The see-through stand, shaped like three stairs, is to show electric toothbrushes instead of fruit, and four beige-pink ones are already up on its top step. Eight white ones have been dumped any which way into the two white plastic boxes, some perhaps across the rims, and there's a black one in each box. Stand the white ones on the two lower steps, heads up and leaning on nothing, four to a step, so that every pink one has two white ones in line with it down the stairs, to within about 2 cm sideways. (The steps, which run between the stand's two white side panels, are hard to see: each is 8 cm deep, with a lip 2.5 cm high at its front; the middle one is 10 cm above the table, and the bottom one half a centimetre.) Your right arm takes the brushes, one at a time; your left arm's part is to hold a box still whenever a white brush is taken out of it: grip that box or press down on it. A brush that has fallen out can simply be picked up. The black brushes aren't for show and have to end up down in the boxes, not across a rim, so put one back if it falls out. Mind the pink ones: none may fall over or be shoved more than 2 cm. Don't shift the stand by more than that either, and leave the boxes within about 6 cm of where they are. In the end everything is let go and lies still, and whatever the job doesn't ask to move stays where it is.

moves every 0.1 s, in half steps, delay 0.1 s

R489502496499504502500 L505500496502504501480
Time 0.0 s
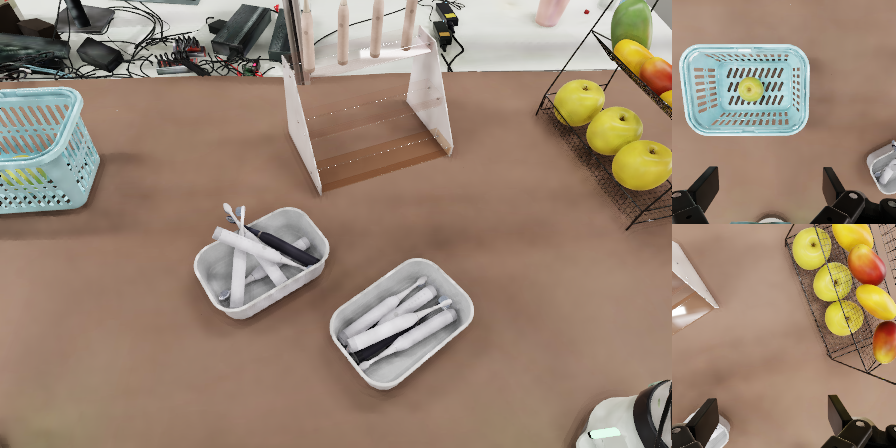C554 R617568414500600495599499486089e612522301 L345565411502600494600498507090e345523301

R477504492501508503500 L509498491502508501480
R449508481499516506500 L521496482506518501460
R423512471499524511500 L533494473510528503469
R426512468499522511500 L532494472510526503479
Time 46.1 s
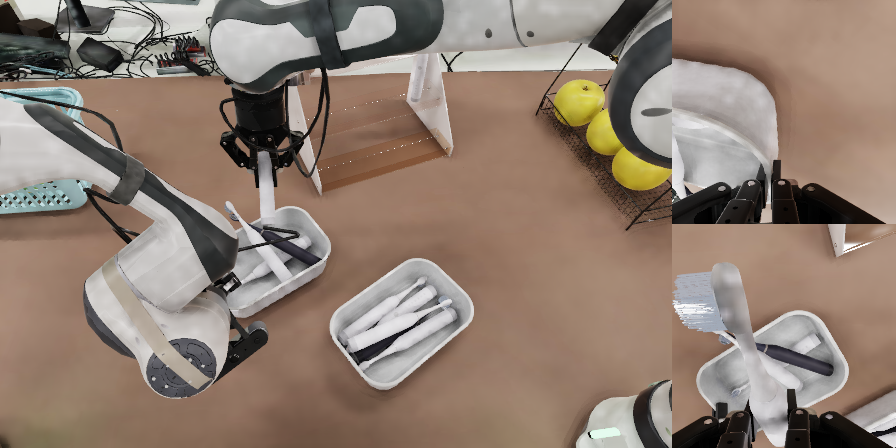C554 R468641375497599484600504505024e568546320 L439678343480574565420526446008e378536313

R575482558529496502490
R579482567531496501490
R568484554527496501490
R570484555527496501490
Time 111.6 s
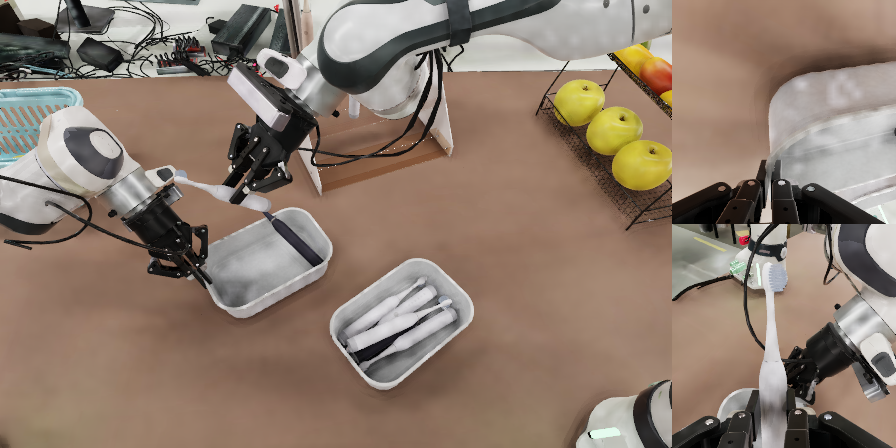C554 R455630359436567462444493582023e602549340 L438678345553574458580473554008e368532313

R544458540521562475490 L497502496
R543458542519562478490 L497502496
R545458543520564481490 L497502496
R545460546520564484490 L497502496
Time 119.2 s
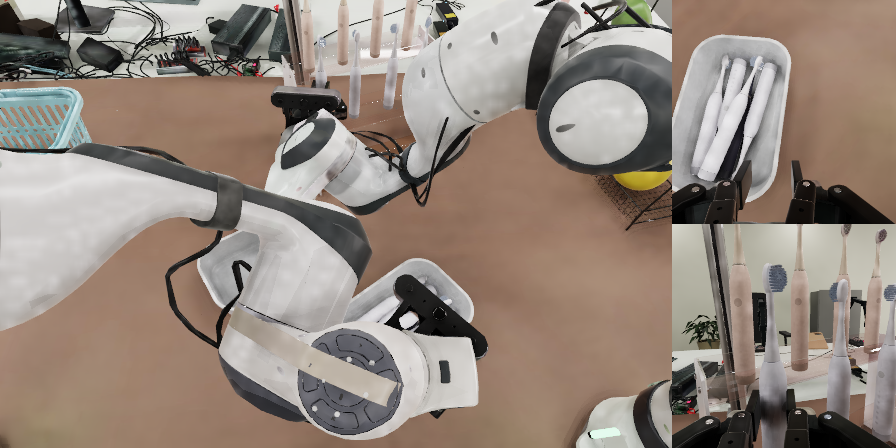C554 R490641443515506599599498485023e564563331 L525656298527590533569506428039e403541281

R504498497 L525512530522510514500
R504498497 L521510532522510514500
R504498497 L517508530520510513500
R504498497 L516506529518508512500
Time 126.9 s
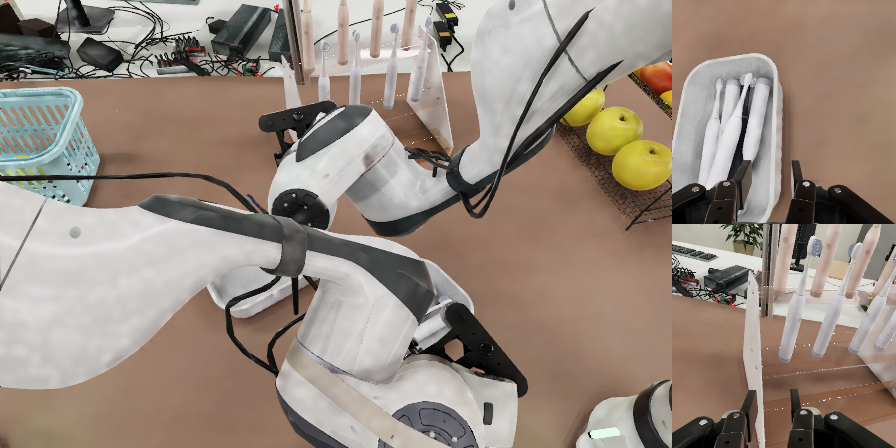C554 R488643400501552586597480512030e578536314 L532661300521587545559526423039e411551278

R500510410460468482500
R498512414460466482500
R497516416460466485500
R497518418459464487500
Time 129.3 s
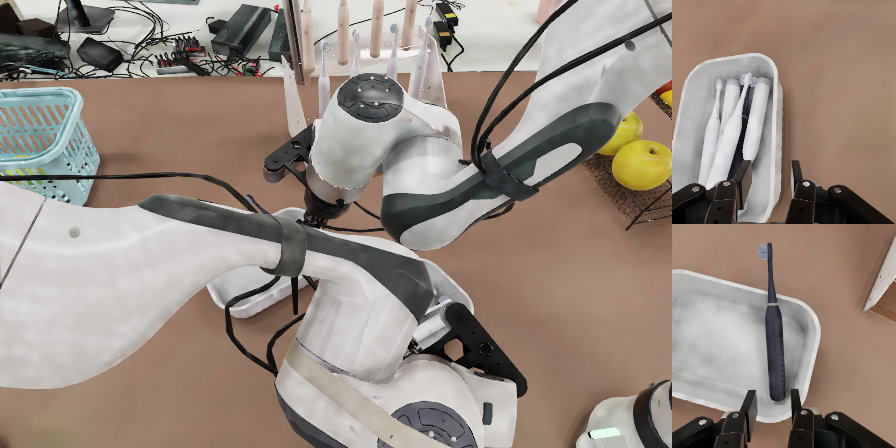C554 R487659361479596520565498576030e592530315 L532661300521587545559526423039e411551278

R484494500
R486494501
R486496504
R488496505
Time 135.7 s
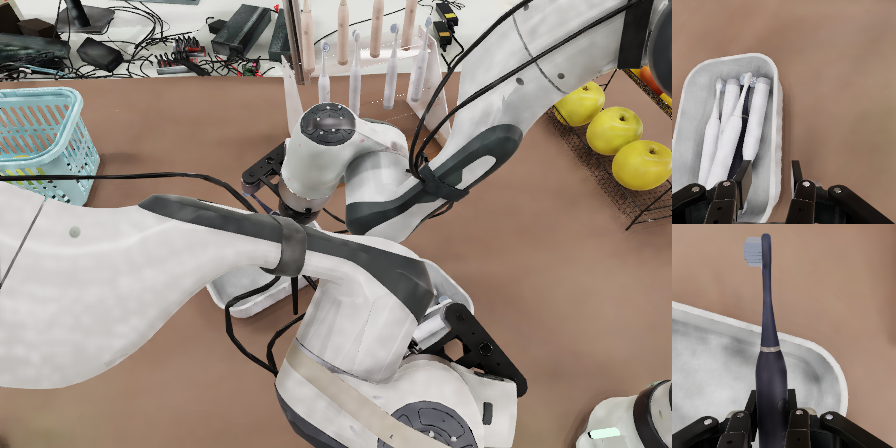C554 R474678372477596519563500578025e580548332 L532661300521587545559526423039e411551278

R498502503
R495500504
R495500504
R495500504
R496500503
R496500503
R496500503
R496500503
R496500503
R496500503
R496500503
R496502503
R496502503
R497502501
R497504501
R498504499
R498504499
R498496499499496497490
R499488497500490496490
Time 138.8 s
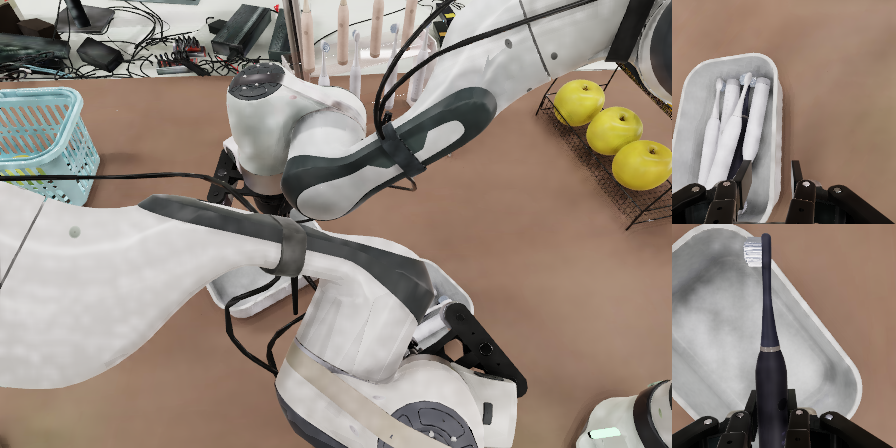C554 R472669364500600506506494600025e578552334 L532661300521587545559526423039e411551278

R474568476489470487490
R476578482492478489490
R481578494497488494490
R486574504502494497490
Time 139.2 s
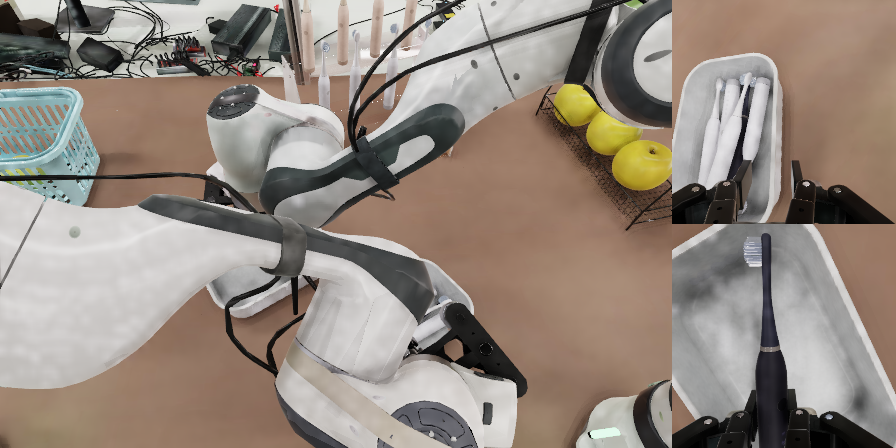C554 R469678358506600499489501599025e573559336 L532661300521587545559526423039e411551278

R489562512
R489550515507498499490
R487534516506500501490
R486524517508500502490
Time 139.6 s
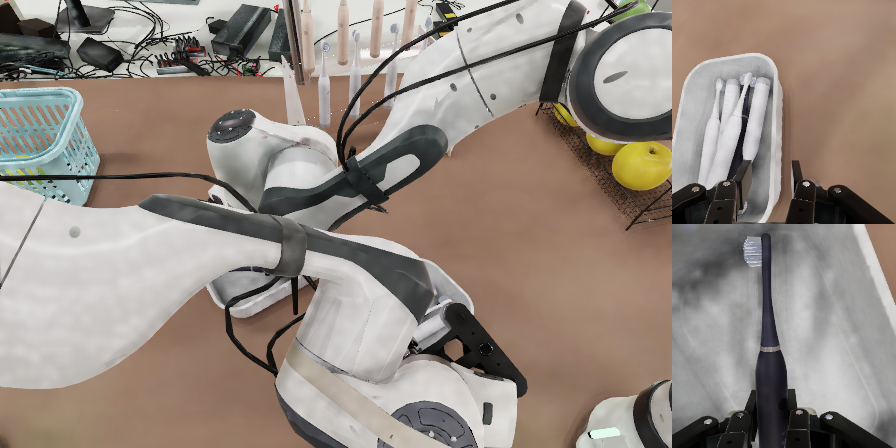C554 R470687357508600498487503599025e570565338 L532661300521587545559526423039e411551278

R486514517507500504490
R486510517507500504490
R487508516507500504514
R488508514508500502513
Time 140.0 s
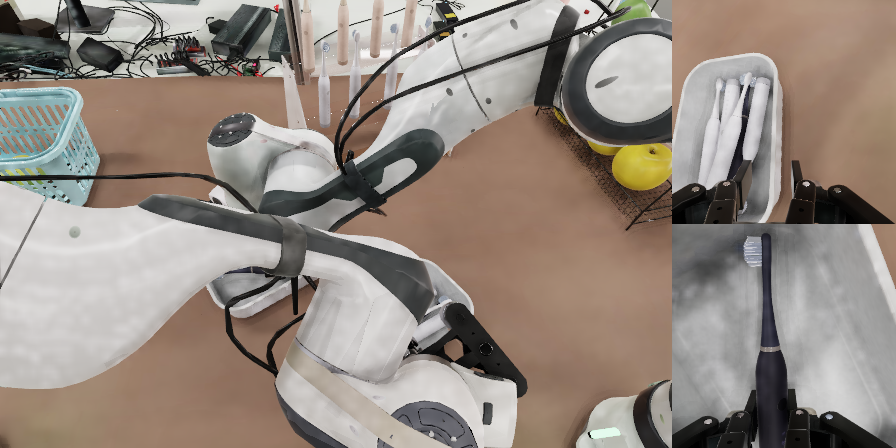C554 R469688357508600498487503599024e569566338 L532661300521587545559526423039e411551278

R488508514508500502513
R488508514508500502507
R491508511505500503500
R494506506
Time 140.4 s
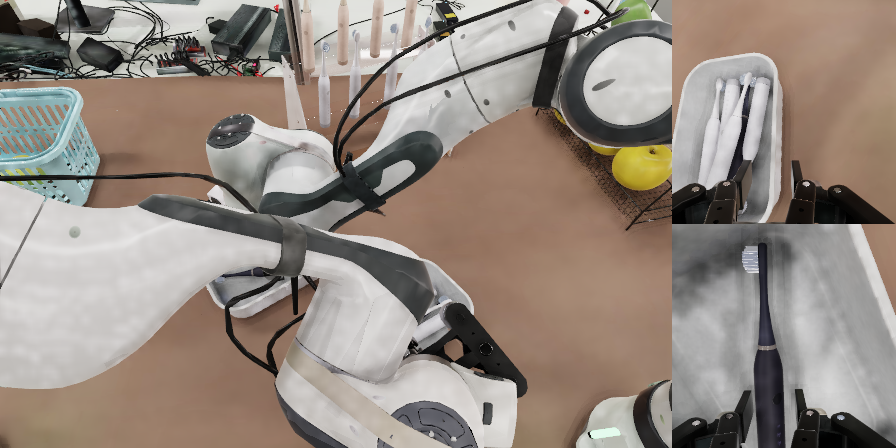C554 R468688358508600500486501599038e569566338 L532661300521587545559526423039e411551278

R498504503
hold
hold
hold
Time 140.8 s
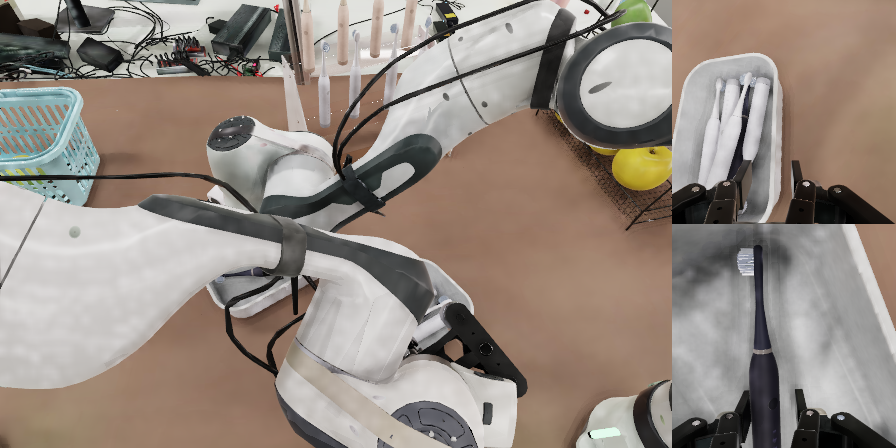C554 R468689359507600501486500599038e568567337 L532661300521587545559526423039e411551278

hold
hold
hold
R500496500
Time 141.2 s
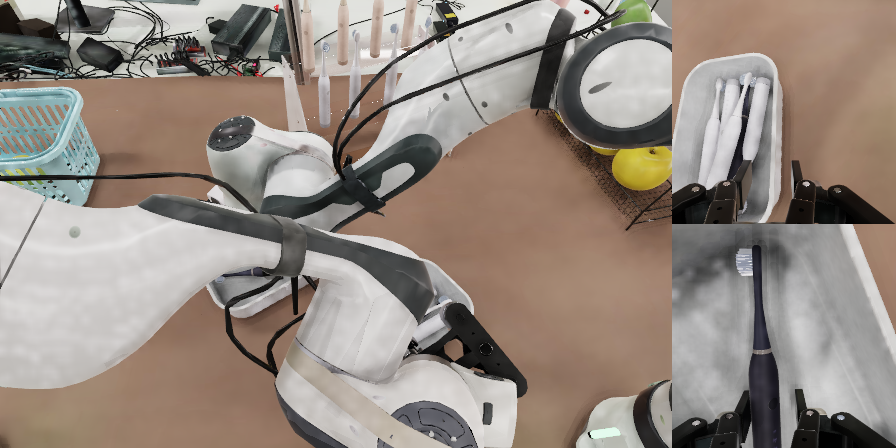C554 R468689359507600501487500599038e568567337 L532661300521587545559526423039e411551278

R501490498
R498474499
R498458499
R499430497
R505406496
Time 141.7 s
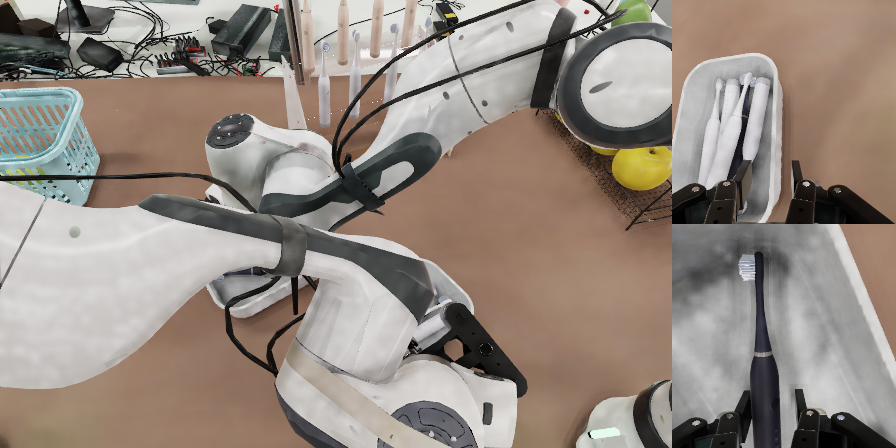C554 R466687359506600501487499599038e568566337 L532661300521587545559526423039e411551278

R511380492
R518364492497500494500
R523364492497498494500
R525372491497496494500
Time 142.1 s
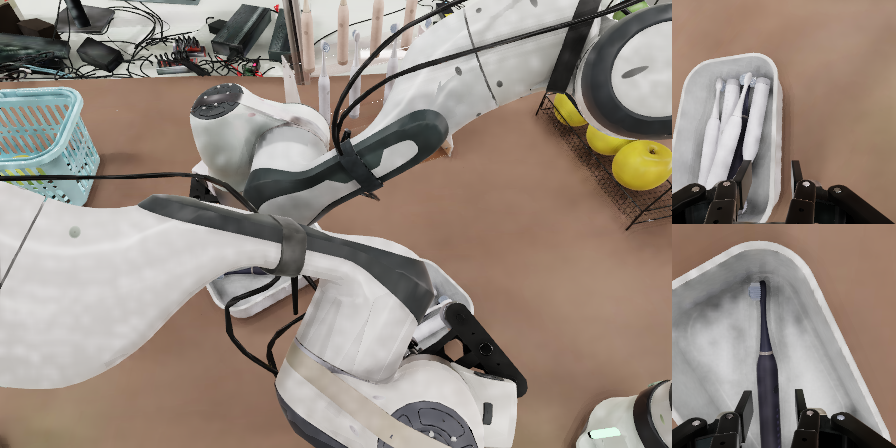C554 R463673360504600502489498599038e570560335 L532661300521587545559526423039e411551278

R528400491497496494500
R529426489495496493500
R529454489495494493500
R529474489492494493500
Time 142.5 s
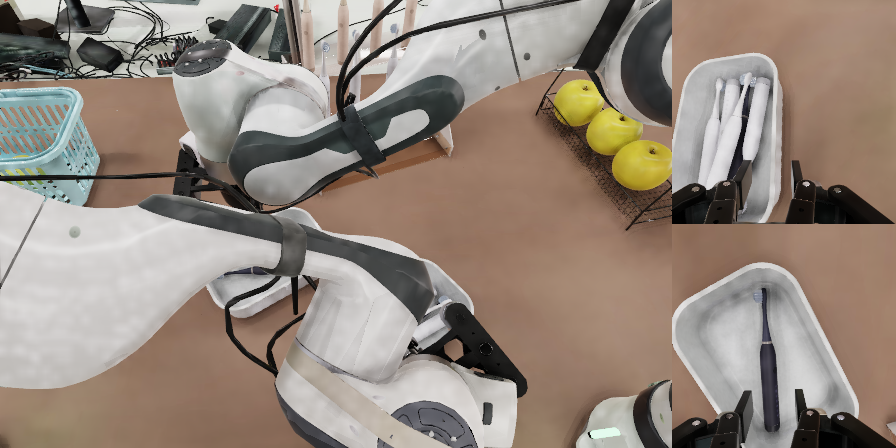C554 R463659360504600504490497599038e572554331 L532661300521587545559526423039e411551278

R526484490492494493500
R526488490492494493500
R525486489494496494500
R524486490493496496500
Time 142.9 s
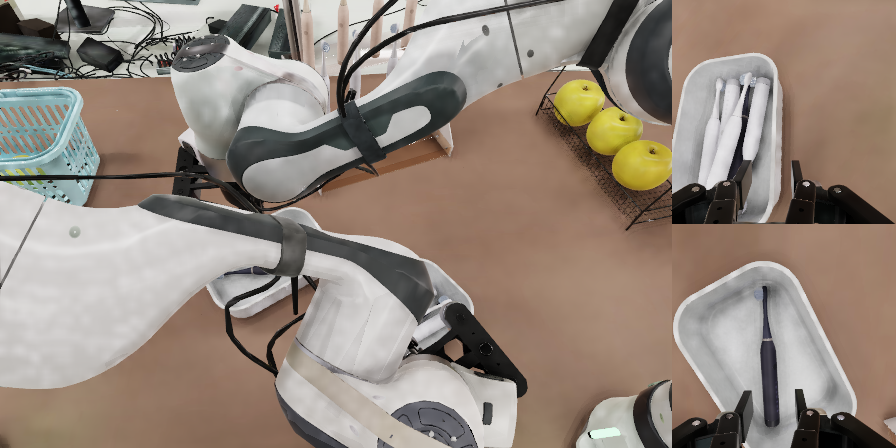C554 R464658360505600504489497599038e572553331 L532661300521587545559526423039e411551278

R520486493495496497500
R516488495
R512494495
R507500495
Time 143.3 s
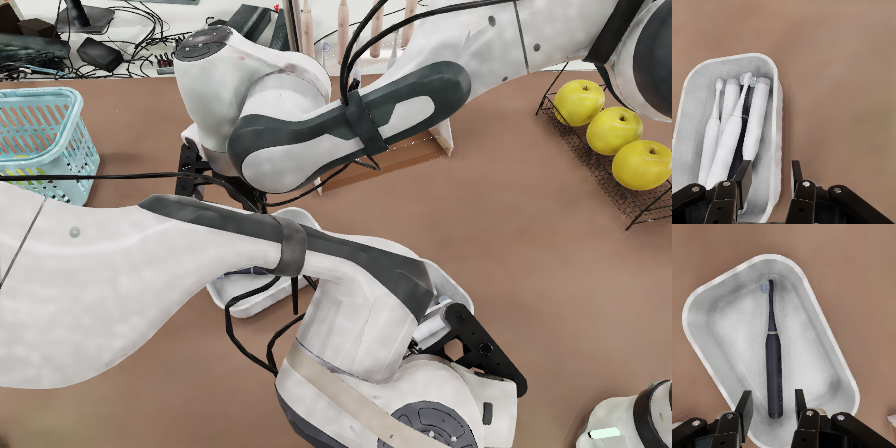C554 R466656359506600501488500599038e573552331 L532661300521587545559526423039e411551278

R506502494
R504504497
hold
hold
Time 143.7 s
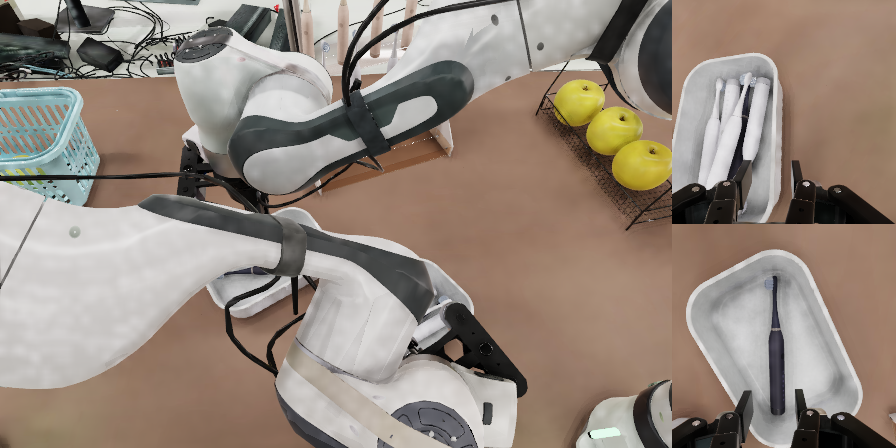C554 R467656358507600501487500599038e574552331 L532661300521587545559526423039e411551278

hold
R496500503
R496500500
R496500500
R496500500
R496500500
R496502500
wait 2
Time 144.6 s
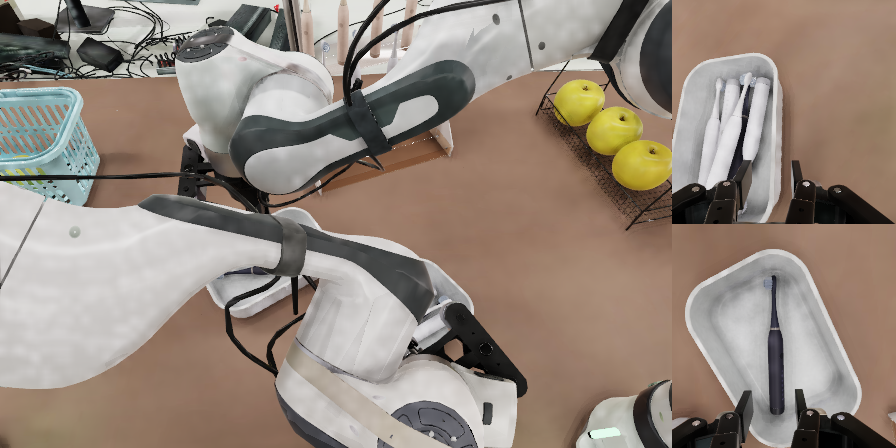C554 R467656359507600501487500599038e574552331 L532661300521587545559526423039e411551278

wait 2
R510500499497500501500 L498510503
R522500498495498502500 L496520507
R549500498486492504500 L489544515
R574498495480488507500 L487566520500502500500
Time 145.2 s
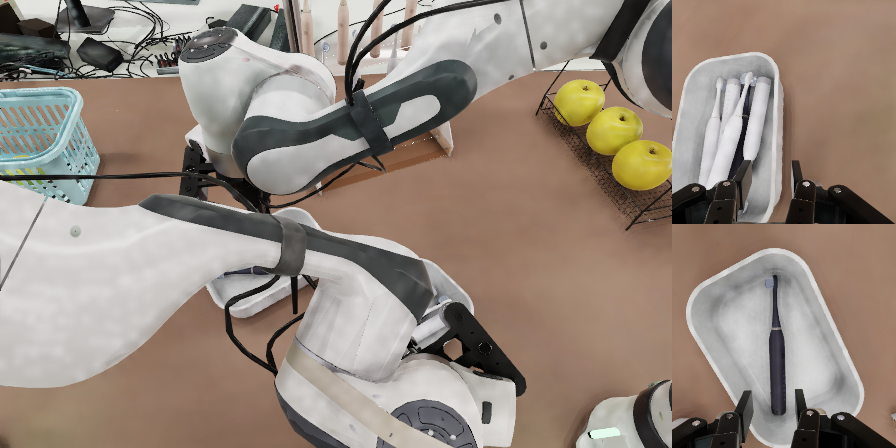C554 R468657358506600499487501599038e576551331 L531662301520587545559526423039e412551278

R592494494476484510496 L488570521
R603492491475482511500 L492566523
R603492489475480511500 L497556521
R600492485476480514500 L500544516505502496500
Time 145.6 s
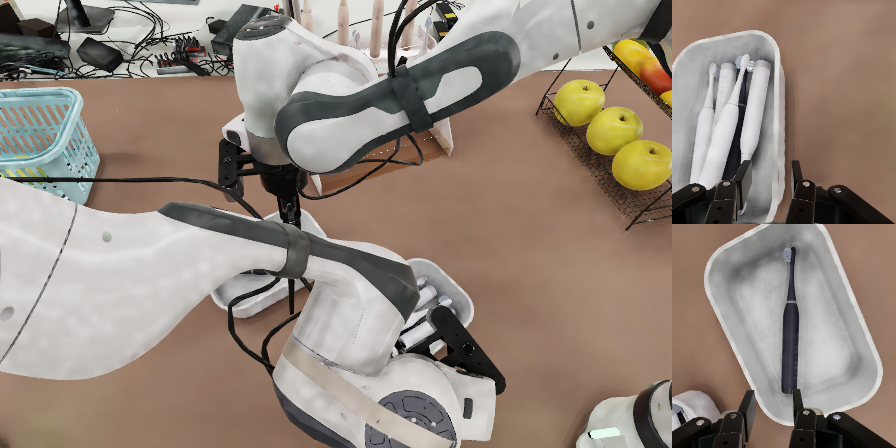C554 R480657358502599487482513597033e587547334 L528671303519588543558526422039e413553279

R597492483478480515500 L502536513505500496500
R594490484480480516500 L502534513504500493500
R593490485479480518500 L505528512504500493500
R590490486479480518500 L505524512506500494500
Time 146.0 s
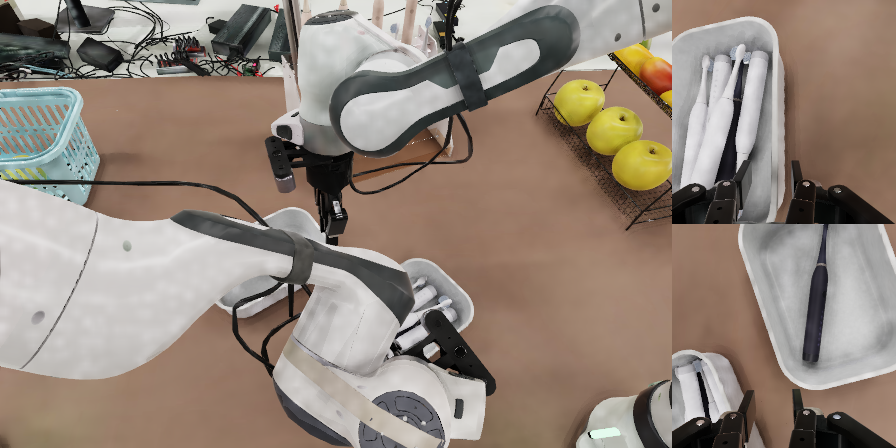C554 R496658356498597474474524593033e601543335 L528676304519588543557526422039e414555280

R585490488478480520500 L503520511505500496500
R579494489478480522500 L504514509505500496500
R568496490478480522500 L507510508503500495500
R553496491480482523500 L507508508503500495500
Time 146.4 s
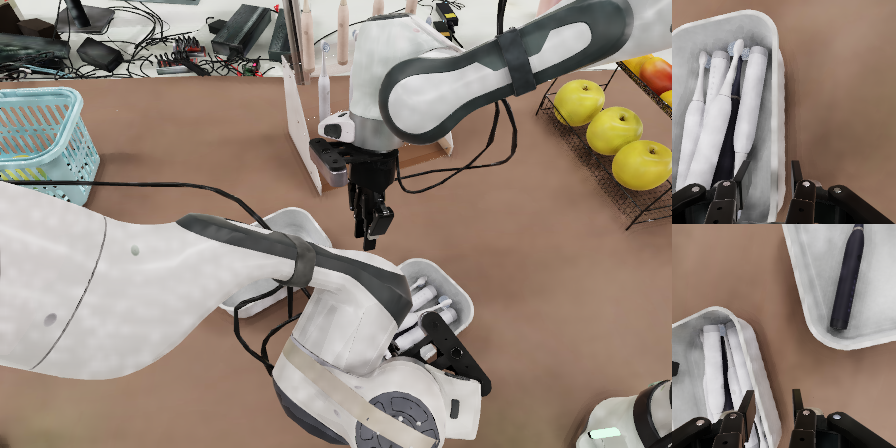C554 R512659354494593463466533588033e613542335 L527678304519588543557526422039e415556280

R532492492484484521500 L507506508505500496500
R519490495484486521500 L507506508505500496461
R509488496485486519500 L505506507505500496461
R506488497486488517500 L506506506503498495464
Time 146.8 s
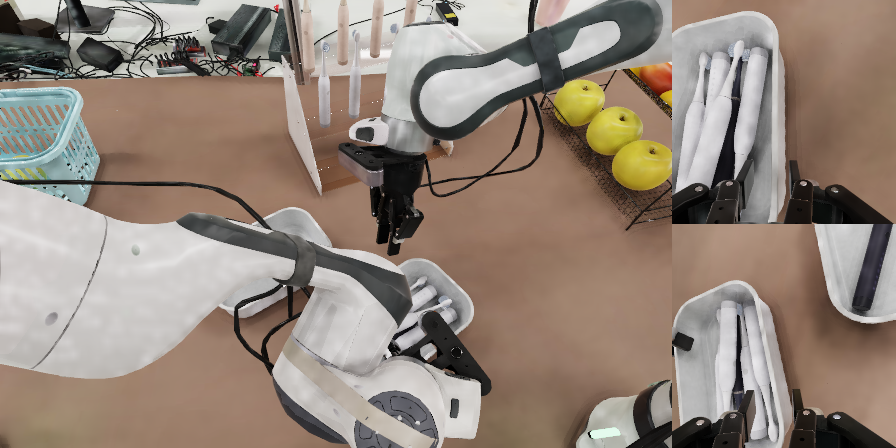C554 R521662353491589455459537583033e621544335 L527678305520588544557526422031e415556280

R505486498487488516500 L503506504502498497475
R504484500489488515500 L502504501503500499484
R501482503490490513500 L501500503503500499492
R501484503490490513500 L499500502503500499492
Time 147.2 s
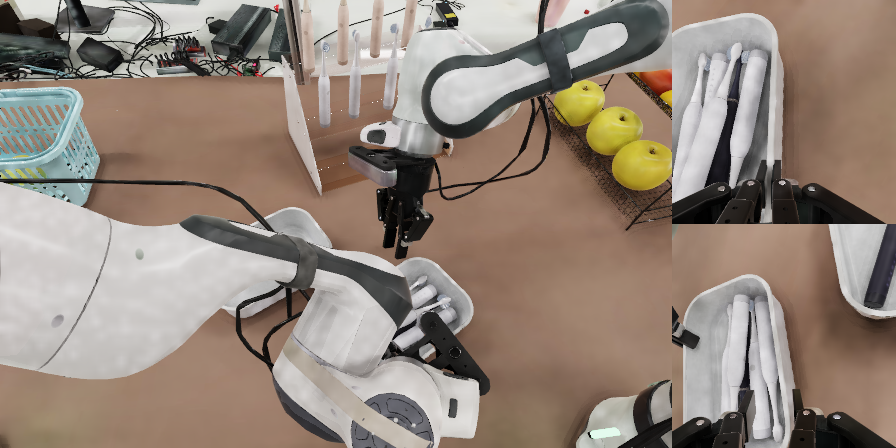C554 R524663352488586451456540581033e625546337 L528679305521587544558525422008e415556280

R501484503490488513500 L499500502502500501492
R500486504490490513500 L500500500
R496484507491490511500
R493482508494492510500
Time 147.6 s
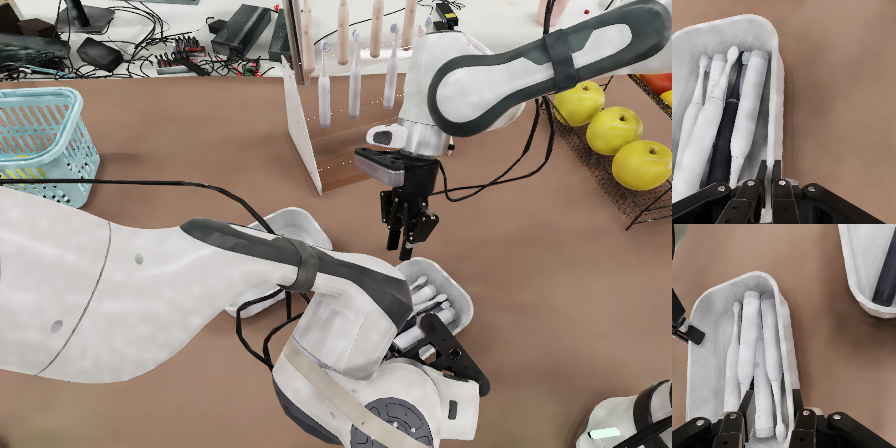C554 R526664351487585448453541579033e627547338 L528678305521587545558526423008e415556280

R491482509495492509500
R490482510496492507500
R490480510499492506500
R490480510499494506500
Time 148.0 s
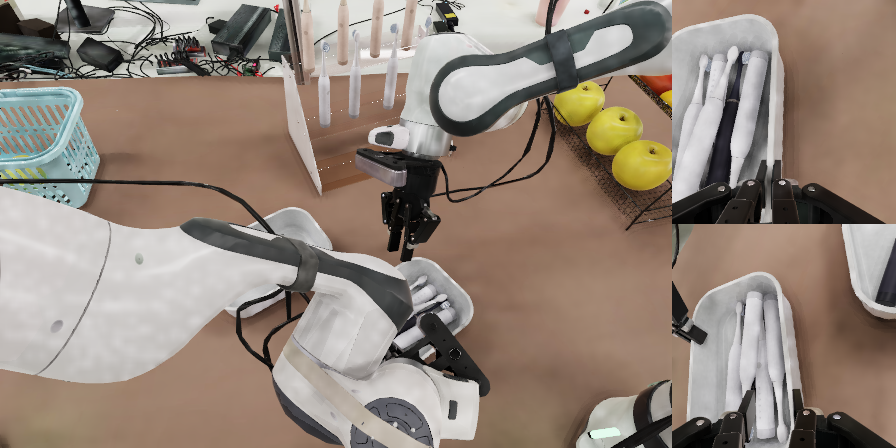C554 R526664351486584447452541578033e628548338 L528678305521587545558526423008e415556280

R489480512499494506500
R490484510497496505500
R493488508
R495494504
